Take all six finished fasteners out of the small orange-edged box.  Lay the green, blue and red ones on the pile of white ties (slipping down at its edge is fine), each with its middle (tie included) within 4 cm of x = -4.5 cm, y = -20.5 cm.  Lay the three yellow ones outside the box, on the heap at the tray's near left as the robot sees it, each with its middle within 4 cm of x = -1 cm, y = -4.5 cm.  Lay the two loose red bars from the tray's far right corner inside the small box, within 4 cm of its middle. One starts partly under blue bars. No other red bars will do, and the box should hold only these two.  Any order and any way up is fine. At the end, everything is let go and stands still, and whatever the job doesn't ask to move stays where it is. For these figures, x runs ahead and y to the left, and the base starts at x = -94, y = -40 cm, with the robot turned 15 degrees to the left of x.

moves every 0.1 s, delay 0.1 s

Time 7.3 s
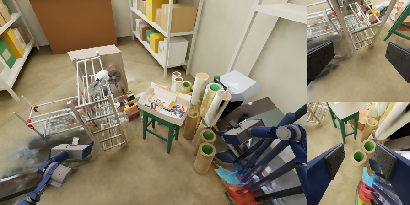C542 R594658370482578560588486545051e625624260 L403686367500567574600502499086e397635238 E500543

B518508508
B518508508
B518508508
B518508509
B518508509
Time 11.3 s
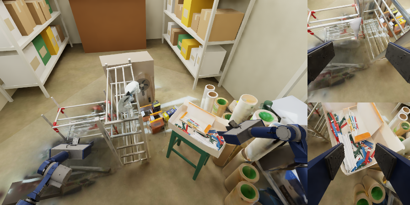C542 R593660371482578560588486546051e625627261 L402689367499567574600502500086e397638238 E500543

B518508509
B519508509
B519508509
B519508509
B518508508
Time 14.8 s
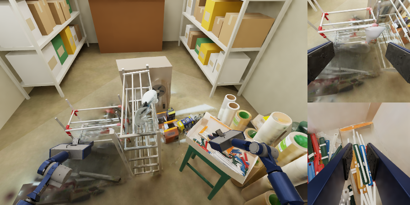C543 R592694377482572568591485539023e613634253 L404692362500567574600502498086e397641233 E500543

hold
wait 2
R500505501
R500509503
R500509502
R500506501
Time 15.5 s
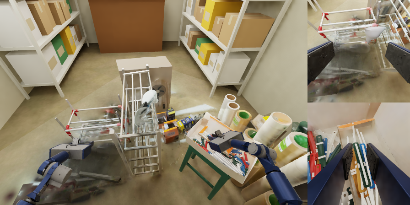C543 R592697378482572568591485540023e612634253 L404692362500567574600502498086e397641233 E500543

R500504500
R500503500
hold
hold
hold
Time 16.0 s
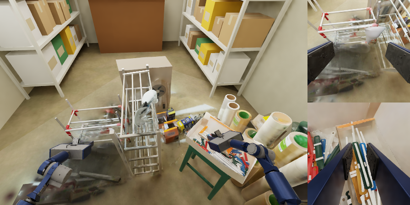C543 R592698378482571568591485539023e612634254 L404692362500567574600502498086e397641233 E500543

hold
R500499500500500499478
R500499500500500499477
R499500500500500500489
R500500500500500501489
R500499500500500500489
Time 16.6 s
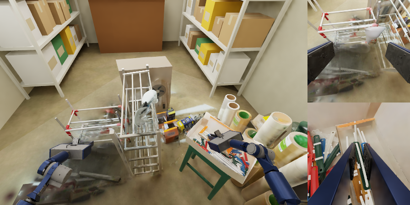C543 R592698378483571568591484539013e612634254 L404692362500567574600502498086e397641233 E500543

R503499498499500499490
R506498497498500498490
R506496496496500497490
R505494495496500496490
R502492496495500495490
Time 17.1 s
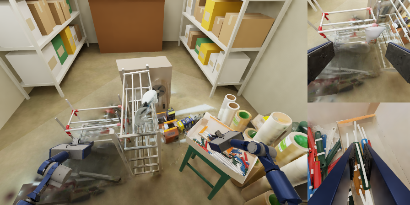C543 R593697376484575565590484541013e612634254 L404692362500567574600502498086e397641233 E500543

R499491498494500494490
R498494500496500496490
R499497500
hold
hold
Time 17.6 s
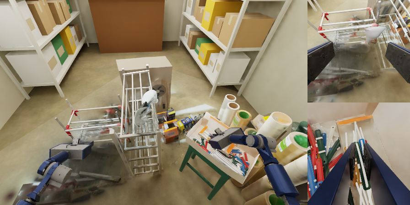C543 R594694376490579560589480541013e611633257 L404692362500567574600502498086e397641233 E500543

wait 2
R503498496499500499490
R507495492497500497490
R506490479499497500490
R503485468502495505490
R500491465503491509490
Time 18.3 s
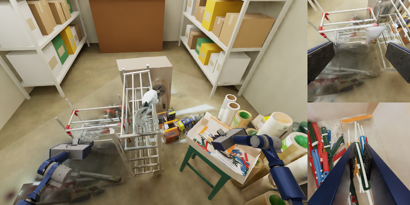C543 R595690370488580559588481544013e615633253 L404692362500567574600502498086e397641233 E500543

R497494468504488512490
R504500461503490511490
R509504453502492509490
R513517457501496505490
R516527465
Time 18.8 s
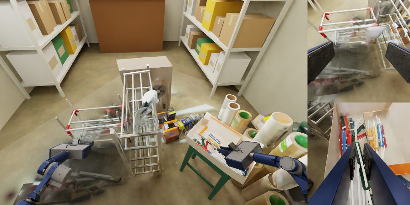C543 R597691347463572559581493558013e630630232 L404692363500567574600502498086e397641233 E500543

R509519480499500500514
R502505495499500500509
hold
hold
hold
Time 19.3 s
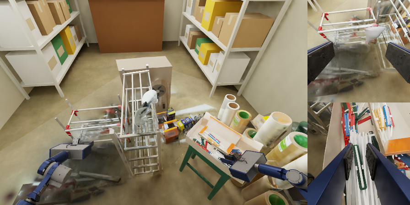C543 R599696342463572558581494559021e631630225 L404692362500567574600502498086e397641233 E500543

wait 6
R498491505501508502500
R497482511503516504500
R496484515504517504500
R496488518503516504500
R496493520503517504500
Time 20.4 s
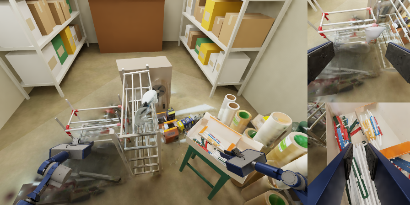C543 R598690348475568569593497537021e621634223 L404692362500567574600502498086e397641233 E500543

R495496522503518504500
R495498522503518505500
R495498522503517505500
R495499522503517504500
R495500522503518504500
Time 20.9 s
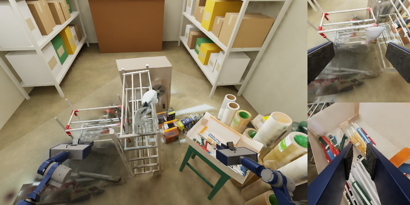C543 R597689360494563578600503505021e596640228 L404692362500567574600502498086e397641233 E500543

R495500522503518505500
R496499521503517504500
R495498521503517505500
R494499521503517505500
R495500519503518505500
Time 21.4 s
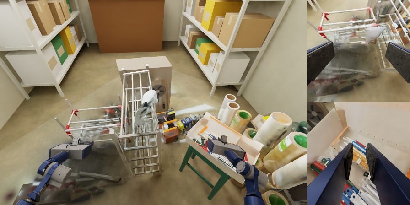C543 R595689370513559580596511476021e569638237 L404692362500567574600502498086e397641233 E500543

R495500516502517505500
R496501514502517505500
R497502512503517504500
R497506507502510503500
R498509503
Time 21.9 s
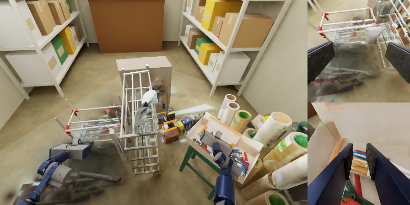C543 R594690377533557576583520449021e546625253 L404692362500567574600502498086e397641233 E500543

R502508500
R501506500
R500503500
hold
hold
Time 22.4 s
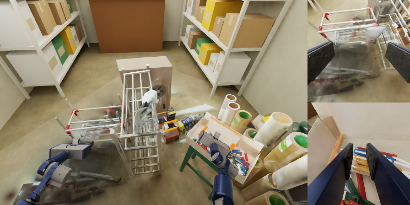C543 R594693377533557575583521448021e547625254 L404692362500567574600502498086e397641233 E500543

hold
R502503502
R503506503
R502507501
R501506501
R502504501
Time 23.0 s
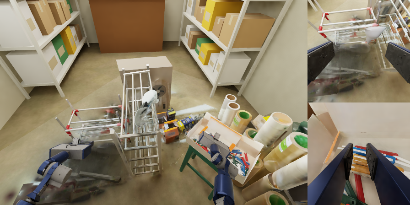C543 R595696378533557575583521448021e548626255 L404692362500567574600502498086e397641233 E500543

R503501503
R503500504
R504500504
R504500503
R504500503
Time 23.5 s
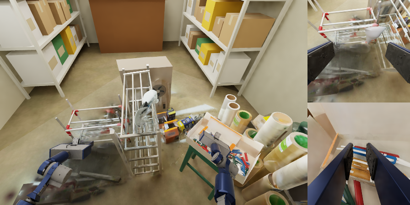C543 R596696380533557575583521448021e550627256 L404692362500567574600502498086e397641233 E500543

R501496501
R499491499
R500490495497485495500
R501490491494470490500
R505494483491460486500
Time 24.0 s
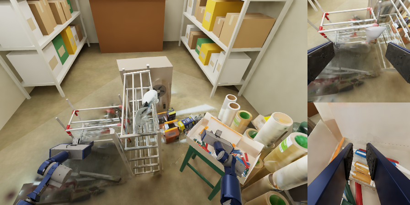C543 R597692380524557578590516460021e561630252 L404692362500567574600502498086e397641233 E500543

R502494482490454484500
R505498481491455484500
R505501482491458486500
R505505488494471490500
R505506494497484494500
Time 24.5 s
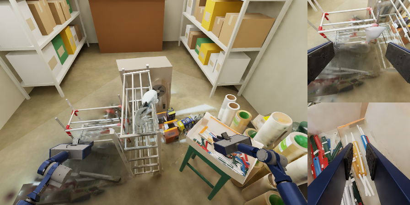C543 R598691371480570569592489538021e617635245 L404692363500567574600502498086e397641233 E500543

R501506498498493498500
R500504500
hold
hold
hold
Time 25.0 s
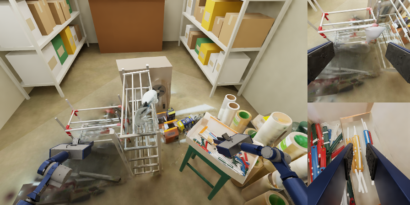C543 R598694370477572565589489544021e622632247 L404692362500567574600502498086e397641233 E500543

hold
R499506500
R498512501
R498511500
R499506500
R500504500
R500503500
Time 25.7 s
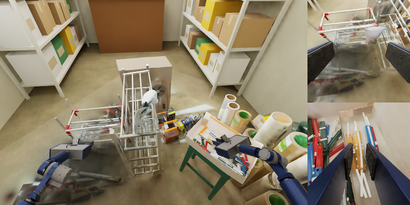C543 R597698370476572565589489544021e621633248 L404692362500567574600502498086e397641233 E500543

hold
hold
hold
hold
R500500500500500500479
R500500500500500500479
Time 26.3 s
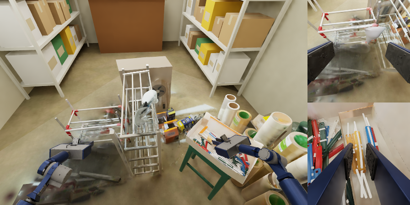C543 R597698371476572566589489544017e621633248 L404692362500567574600502498086e397641233 E500543

R500500500500500500489
R500499500500500500489
R500499500500500500489
R502497499
R503495498
R504491497505500505490
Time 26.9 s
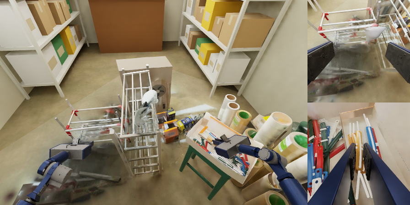C543 R597697370476572566589489545012e622633247 L404692362500567574600502498086e397641233 E500543

R504486497510500509490
R503493497506501506490
R501499499
hold
hold
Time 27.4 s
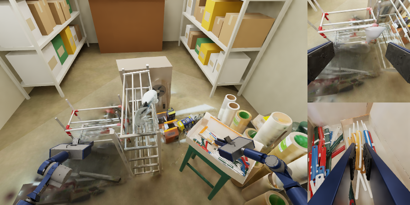C543 R598695369471564571589491544012e624633242 L404692362500567574600502498086e397641233 E500543

hold
R497496502502500503490
R494492505504500505490
R490490508499500499490
R488490510492500492490
R480492502493493493491
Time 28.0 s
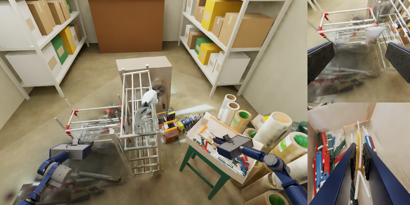C543 R595692371471565571590493543011e623632244 L404692362500567574600502498086e397641233 E500543

R473496493495486497491
R468505488495485500491
R468509491496486500491
R474521492497492500491
R482529495
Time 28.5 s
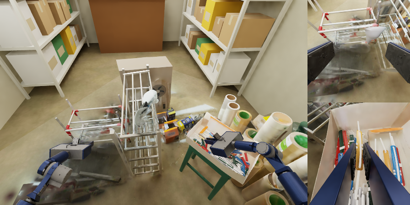C543 R581694368460572557578493562011e623630252 L404692362500567574600502498086e397641233 E500543

R490519496500500500514
R496504499500500500511
R500499500500500500505
hold
hold
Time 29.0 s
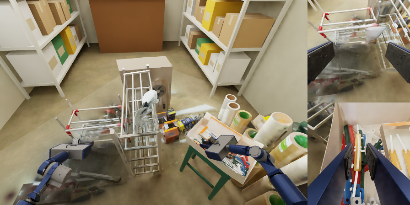C543 R577700367460572556577493564021e619632253 L404692362500567574600502498086e397641233 E500543

hold
hold
hold
hold
hold
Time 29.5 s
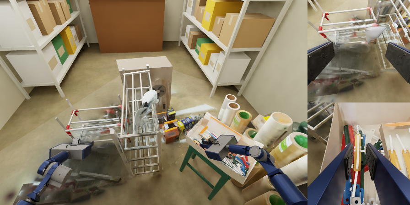C543 R577700367460572556577493564021e620632253 L404692362500567574600502498086e397641233 E500543

hold
R505482503500501500500
R511465505501502499500
R517472511503508495500
R520487515504513493500
R521494516505515492500
R521496516505515492500
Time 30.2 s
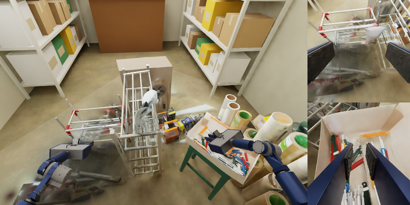C543 R585689372474572564585485551021e620632252 L404692362500567574600502498086e397641233 E500543

R520497515505515493500
R520497515505515493500
R520502515504514493500
R520505516504514493500
R510510508503508496500
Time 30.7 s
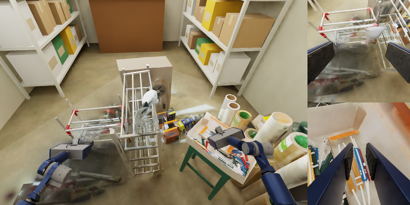C543 R597689380503568574592470524021e606636251 L404692362500567574600502498086e397641233 E500543

R499512501
R499509499
R499505500
R499502501
hold
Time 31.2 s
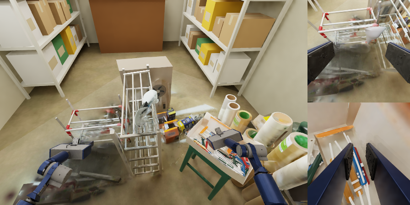C543 R598693382508566575593467519021e601637251 L404692362500567574600502498086e397641233 E500543

hold
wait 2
R495503498501499509506
R489507497502497518506
R490509496503497518500
R490508496503498516500
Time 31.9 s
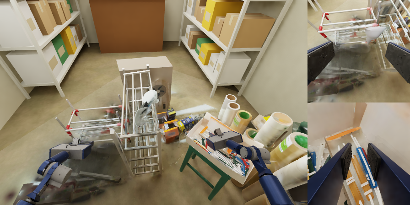C543 R595694381495564577596483521026e607636251 L404692362500567574600502498086e397641233 E500543

R494507498501499509500
R501504501
R502503501
R503501502
R503500503
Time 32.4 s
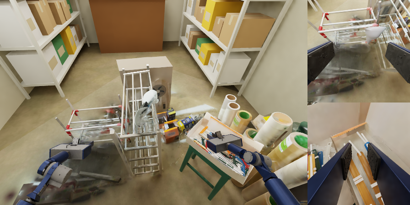C543 R593697381487562578597493522026e614634250 L404692362500567574600502498086e397641233 E500543

R503500503
R502497501
R501495499
R499497499499496495492
R498499501499493490492
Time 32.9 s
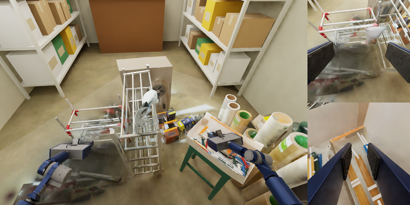C543 R594697381487563577597491524021e615634252 L404692362500567574600502498086e397641233 E500543

R498501501499495493500
R498502501
R498502500
hold
hold
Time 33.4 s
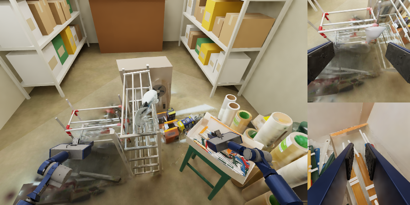C543 R593697381488564576595485528019e615633253 L404692362500567574600502498086e397641233 E500543

hold
R500502500
R500505499
R500505499
R500503500
hold
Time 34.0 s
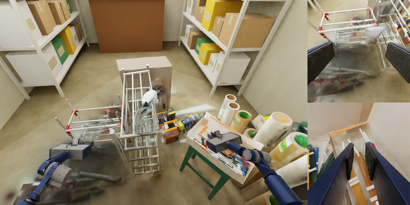C543 R593698381487564576595485528019e615633253 L404692363500567574600502498086e397641233 E500543

hold
hold
hold
R500500500500500500482
R500500500500500500482
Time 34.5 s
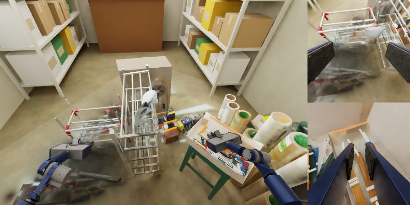C543 R593698382487564576595485528016e615633253 L404692362500567574600502498086e397641233 E500543

R501501500500500500488
R501501499500500500488
R500500499500500500488
R502497499
R504495498
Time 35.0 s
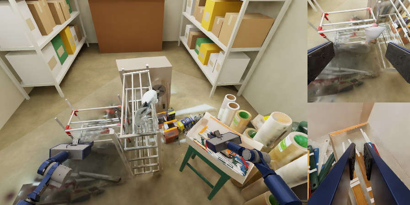C543 R593698382487564576595485528013e616633253 L404692362500567574600502498086e397641233 E500543

R505490497505500504490
R504486495510500509490
R503493495506500506490
R503500498
hold
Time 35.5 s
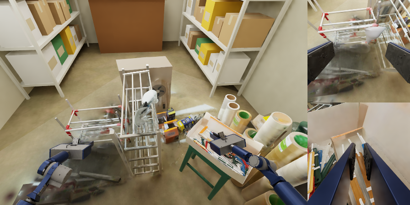C543 R595695379483556581596490527013e623631249 L404692363500567574600502498086e397641233 E500543

hold
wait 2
R498494504502500502490
R495488507504500505490
R491488508499500499490
R487490509492500492490
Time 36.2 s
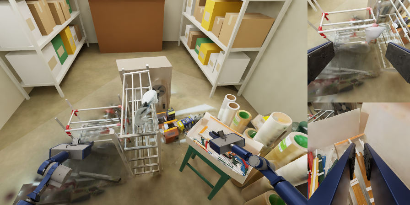C543 R593692381481554582596492527013e624630250 L404692362500567574600502498086e397641233 E500543

R480494501491495494490
R477497493492489498490
R477500489492487499490
R476500488492487499490
R474506488493488499490
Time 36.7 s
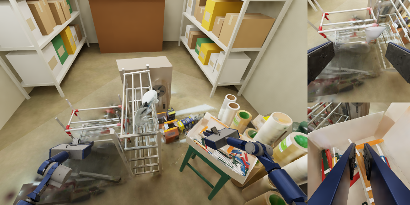C543 R580690379472568568589491546013e619630256 L404692362500567574600502498086e397641233 E500543

R474512489494489499490
R478520491496493500490
R481525495
R489516498499500500514
R496504499499500500509
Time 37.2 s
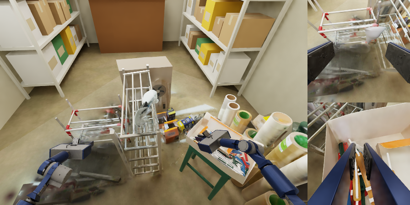C543 R570699375466572560583494555014e617630260 L404692362500567574600502498086e397641233 E500543

hold
hold
hold
hold
hold
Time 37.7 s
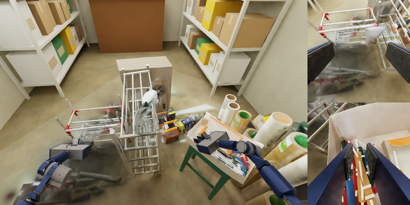C543 R570700375466573560583494555021e617630260 L404692362500567574600502498086e397641233 E500543

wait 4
R508485499501501499500
R516469498501502499500
R524475502502507496500
R529487506503512493500
R530495506504514492500
R530496507505514492500
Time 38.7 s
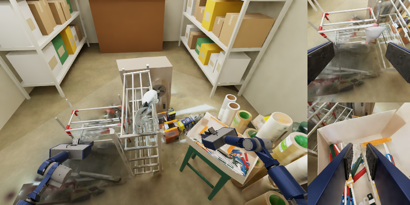C543 R581689377479572566589486543021e619630257 L404692362500567574600502498086e397641233 E500543

R530498507504514492500
R530498507504515492500
R529502507504514492500
R528506507504513493500
R515510504502507496500
